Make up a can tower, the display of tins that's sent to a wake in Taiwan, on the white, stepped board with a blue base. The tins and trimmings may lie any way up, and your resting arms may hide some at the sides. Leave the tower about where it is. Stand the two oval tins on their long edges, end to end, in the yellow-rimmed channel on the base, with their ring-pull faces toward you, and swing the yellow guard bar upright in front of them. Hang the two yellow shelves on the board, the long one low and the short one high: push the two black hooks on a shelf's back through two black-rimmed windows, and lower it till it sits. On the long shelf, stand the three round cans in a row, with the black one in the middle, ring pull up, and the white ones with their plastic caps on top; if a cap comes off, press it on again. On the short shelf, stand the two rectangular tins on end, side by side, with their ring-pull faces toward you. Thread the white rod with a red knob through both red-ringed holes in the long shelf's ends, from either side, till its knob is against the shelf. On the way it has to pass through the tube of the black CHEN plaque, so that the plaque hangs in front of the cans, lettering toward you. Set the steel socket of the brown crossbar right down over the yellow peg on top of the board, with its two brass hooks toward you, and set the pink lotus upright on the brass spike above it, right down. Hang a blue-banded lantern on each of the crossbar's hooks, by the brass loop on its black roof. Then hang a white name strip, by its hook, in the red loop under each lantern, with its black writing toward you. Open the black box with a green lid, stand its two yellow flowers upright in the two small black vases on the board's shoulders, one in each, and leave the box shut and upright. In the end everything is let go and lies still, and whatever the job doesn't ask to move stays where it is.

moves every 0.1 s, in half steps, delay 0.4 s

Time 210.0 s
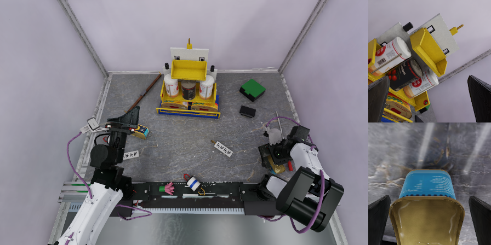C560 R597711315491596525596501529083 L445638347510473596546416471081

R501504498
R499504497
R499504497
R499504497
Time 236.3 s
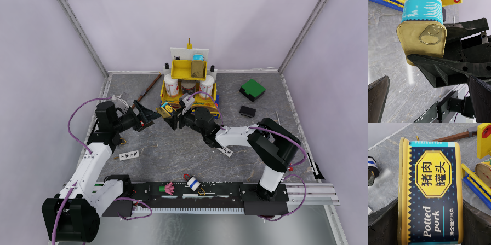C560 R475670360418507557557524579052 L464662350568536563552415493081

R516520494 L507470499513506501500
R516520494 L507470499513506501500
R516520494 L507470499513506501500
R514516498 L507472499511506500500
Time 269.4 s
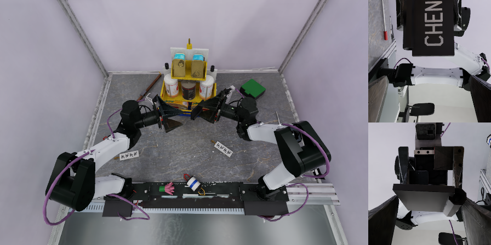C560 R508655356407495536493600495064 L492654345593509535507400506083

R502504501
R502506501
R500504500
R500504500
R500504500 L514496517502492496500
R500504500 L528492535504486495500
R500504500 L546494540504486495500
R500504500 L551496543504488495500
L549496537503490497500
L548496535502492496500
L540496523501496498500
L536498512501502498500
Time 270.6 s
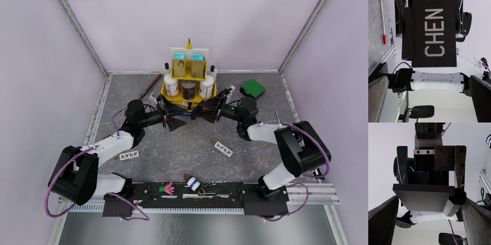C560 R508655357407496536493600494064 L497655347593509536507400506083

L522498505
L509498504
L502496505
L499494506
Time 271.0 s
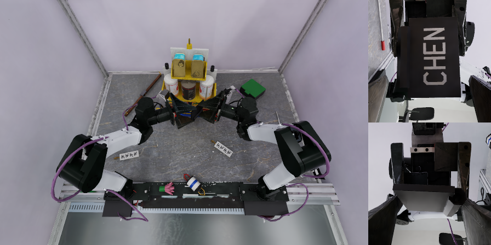C560 R508655357407496537493600494064 L505655351593509536507400506083

L499496506
L499496506
L499496506
L498498504
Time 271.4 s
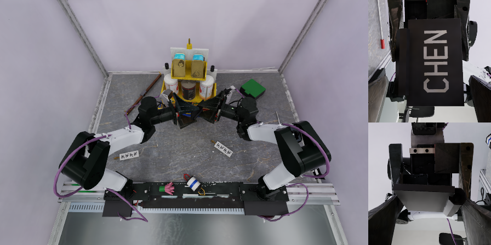C560 R508655357407496537493600494064 L507656350593509535507400506083

hold
hold
L499502502500500500460
L500502500500500500460
L500502500500500500460
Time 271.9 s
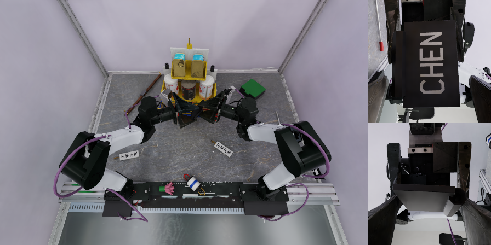C560 R508655357407496537493600494064 L507655351593508536506400506083

L498498499500500500460
L498498499500500500460
L498498499500500500460
hold
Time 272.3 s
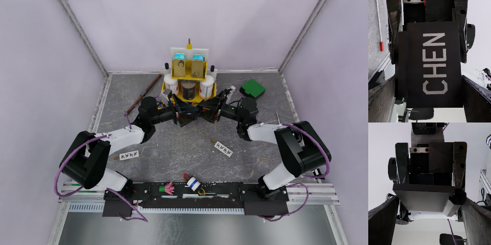C560 R508655357407496537493600494064 L507655351593508536506400506063

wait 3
R500502500500500500520
R500502500500500500520
R500502500500500500520
hold
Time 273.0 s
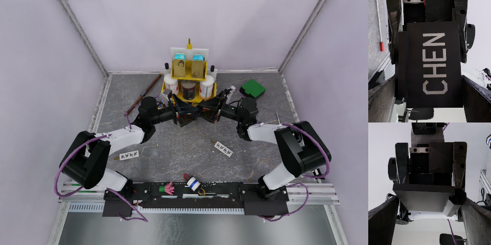C560 R508655357407496537493600494064 L507655351593508536506400506063

hold
hold
hold
hold
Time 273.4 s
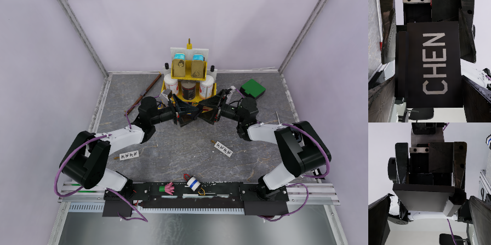C560 R508655357407496537493600494083 L507655351593508536506400506063

hold
hold
hold
hold
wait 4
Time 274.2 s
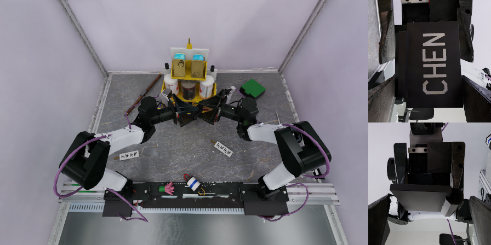C560 R508655357407496537493600494083 L507655351593508536506400506063

hold
R499498497500498500500 L490498513497504501490
R500496496 L478498525492508503490
R521502483501496498500 L468488538510512507490
R543506473 L460484550531514509490
R560524494503514484500 L461488553551518514490
R566526519510530472500 L461496553561522516490
R571522528520538461500 L466498551567524517490
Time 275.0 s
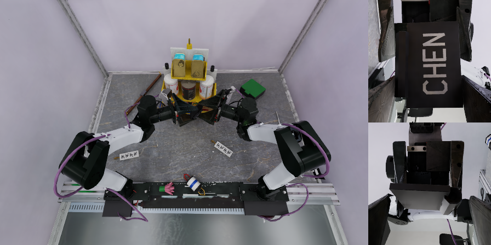C560 R508656357407496537493600493083 L506654352594509534506400507063

R581532525519540454500 L471496550570524516490
R596544517515540447500 L486500542571522517490
R604548507509540445500 L496502538571522517490
R608548494507534446500 L517512525571522517490
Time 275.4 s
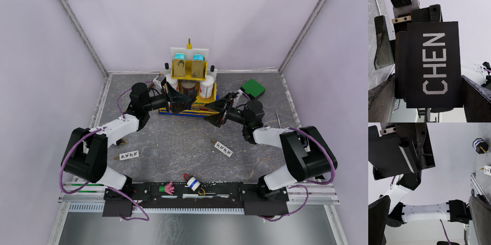C560 R516659357410503544500600494083 L499648361595505531510402485063

R610550484503530444500 L533518519571524517490
R611542478502526446500 L548528511570522516490
R611536473500524445500 L559534505568524515490
R611534462498518446500 L566538499564522513490
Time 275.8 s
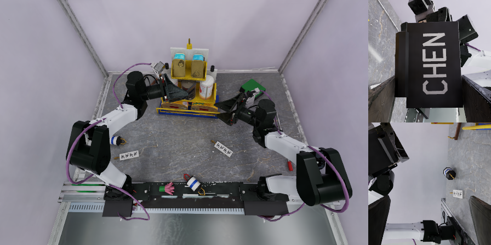C560 R530661360423514562520598502083 L497643368597501522512414451063

R610532455496514446500 L565538501560518514490
R607528447495508447500 L557538504552514512490
R601520440495502447500 L552536506543512511490
R603518432493500447500 L539528511532508508490
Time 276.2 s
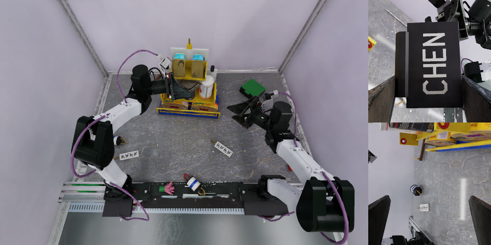C560 R547665358439528575543590502083 L503643369599501513510436424063

R603518426492496446500 L528524515522504505490
R609524419486494443500 L518522514512500503490
R613528415482490443500 L513522515507498503490
R618532404473488442500 L511524514
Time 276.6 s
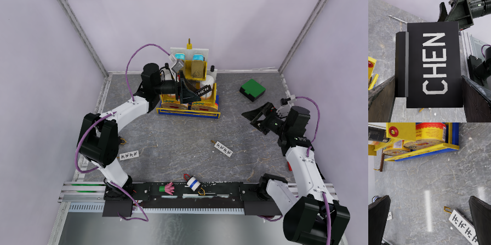C560 R567670352458543580565576493083 L512644368600503504505458410063

R625534398466488439500 L510524511
R621536388459484440500 L510524511
R619536382453480439500 L510524511
R610536378448476446500 L508522510
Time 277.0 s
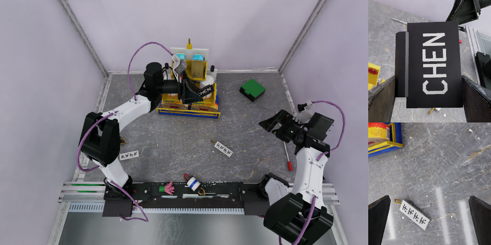C560 R588674343478558579582554483083 L513644368600503502503464407063

R601536377443474452500 L506514507
R573540382439470464500 L501502503
R551542387437468474500 L500496500
R515542408443466485500 L500494500
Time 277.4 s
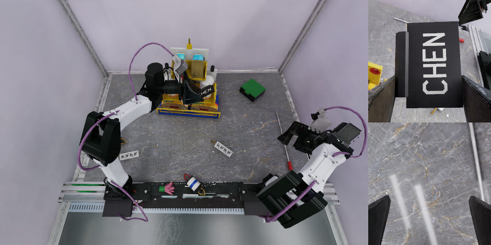C560 R609681328496576565593526475083 L514646369600504503504465406063

R491540423448468494500
R476536450461472500500
R468540468470478504500
R467538490483486508500
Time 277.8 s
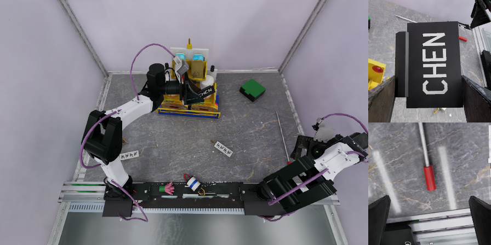C560 R622689312505591542598503482083 L515647370600505504505465406063

R474534504494494508500
R483520508499500506500
R489510506
R488502503
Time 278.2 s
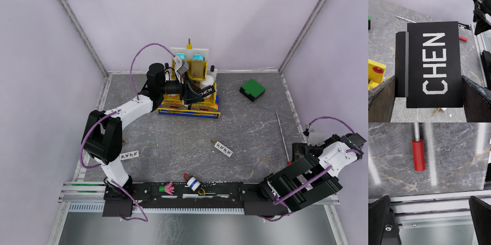C560 R621695305505597526600497494083 L515647370600505504505465406063

R487500501499502506500
R483502499499502506500
R481502498499502508500
R481502498499500508500
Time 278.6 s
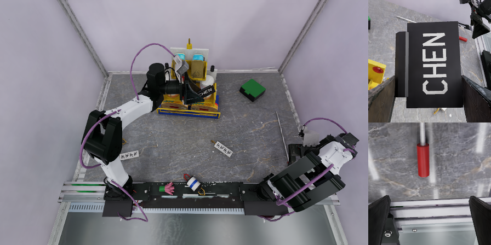C560 R621698306504597524600497496083 L515647370600505504505465406063

R486500498499500506500
R486500496
R490500498
R494500499
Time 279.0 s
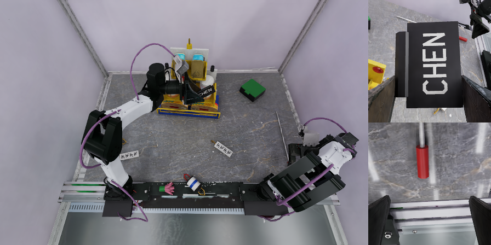C560 R621698306504597525600497495083 L515647370600505504505465406063

R496498500
hold
hold
hold
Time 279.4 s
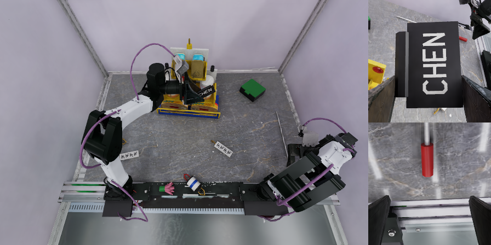C560 R619698306502597524600499495083 L515647370600505504505465406063

hold
hold
R511512509502502495468
R518526519504502491468
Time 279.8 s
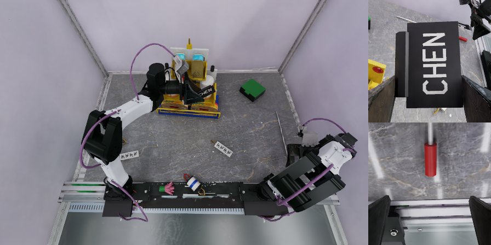C560 R619698306501597524600500495083 L515647370600505504505465406063

R520546524504502491476
R521556531504500491500
R522560530502502495500
R521556527502502495500
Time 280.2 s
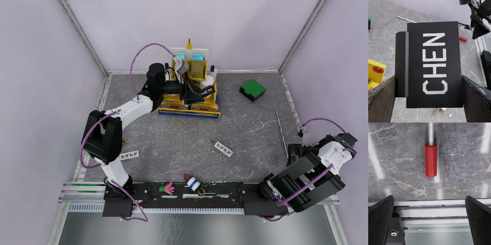C560 R619699306501597524600500495064 L515647370600505504505465406063

R515544520502502496500
R508536512499500497500
R508520510
R509512509
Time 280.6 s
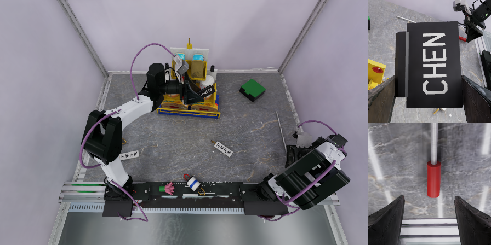C560 R618707308500597524600501496051 L515647370600505504505465406063

R510506507
R510506507
R510506507
R510506507
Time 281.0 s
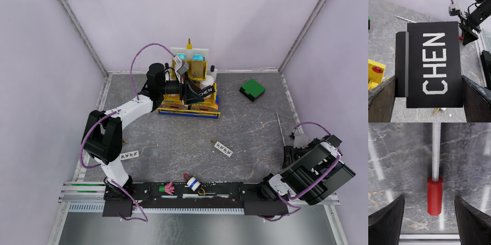C560 R618712309499597524600502496051 L515647370600505503505465406063

R510506507
R510506507
R510506507
R508506506
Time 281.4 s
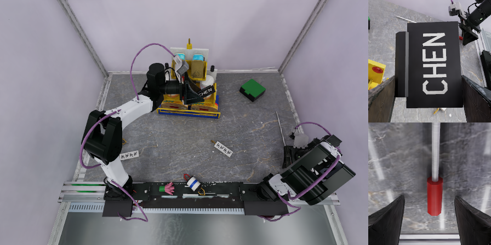C560 R618712309500597524600502495051 L515647370600505503505465406063

R510506507
R508506506
R508506506
R508502506502498496460
R508498506502498496460
R505498504501498498460
R500498500500498500485
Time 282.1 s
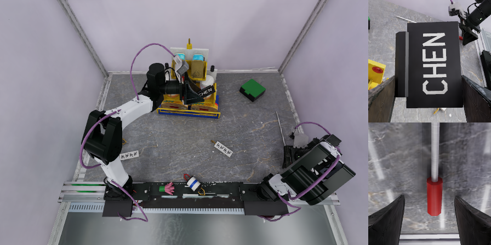C560 R618712309500597523600501495050 L515647370600505503505465406063

R500498500500498500486
R500498500500498500486
R492480494498498505490
R482460487494496508490
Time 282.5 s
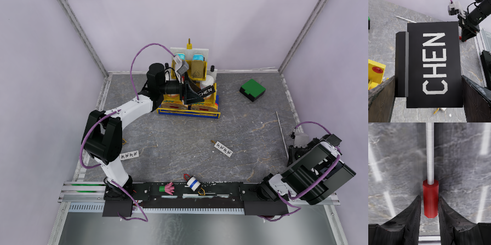C560 R619712310502597524600499495015 L515647370600505503505465406063

R484434497504482502490
R493410510515468491490
R510396535527454475490
R520390553533444466490
R535392577537440457490
R548392598539440452490
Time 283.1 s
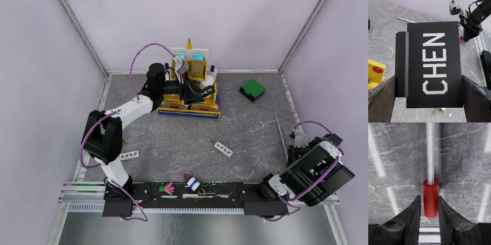C560 R617708309499597523600502498015 L515647370600505503505465406063

R553402616539440452490
R558406629540440450490
R557410642541440448490
R556412648543442447490
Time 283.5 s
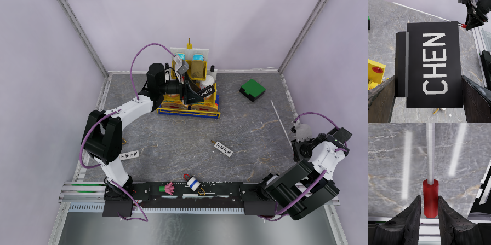C560 R620694316507592538597484520015 L515647370600505503505465406063

R549416654543442447490
R546414657546442446490
R538416655547440444490
R530416654549440445490
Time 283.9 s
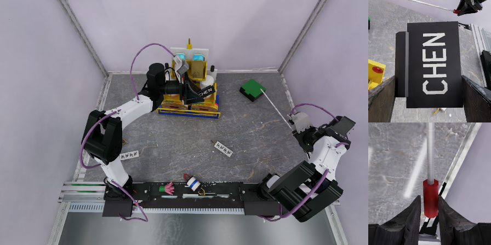C560 R626686332511584554583462542015 L515647370600505503505465406063

R511430641546440446490
R496440630545442448490
R481444614544442450490
R469452598543444453490
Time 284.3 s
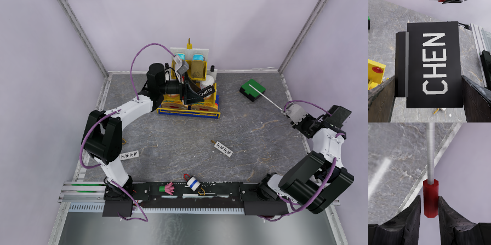C560 R630682351508573568561442555015 L515647370600505503505465406063

R456466573538450460490
R448474553533456465490
R447470535528466471490
R452466524525474474490
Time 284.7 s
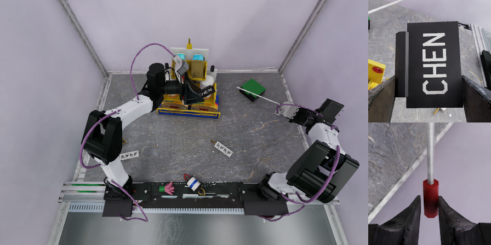C560 R628679368500560580532424557015 L515647370600505503505465406063

R460466517518486484490
R464466512510498492490
R478464510509502495490
R497466507508506497490
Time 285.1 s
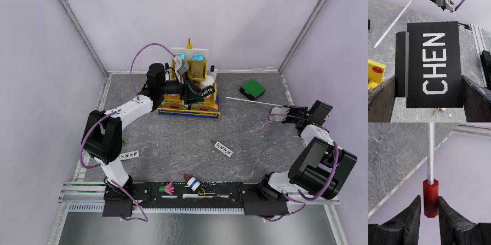C560 R620680374491552585511416553015 L515647370600505503505465406063

R511476500506508496490
R515478500506508496490
R515478500506508496490
R513478499506506496490
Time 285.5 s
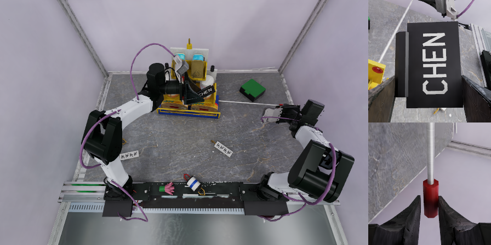C560 R613679376487550585505414551015 L515647370600505503505465406063

R511478500505506498490
R508482501505504498490
R505488502
R505494502
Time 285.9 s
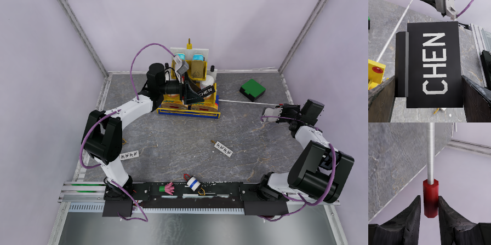C560 R613678376488550586506414551015 L515647370600505503505465406063

R504498502
hold
hold
hold
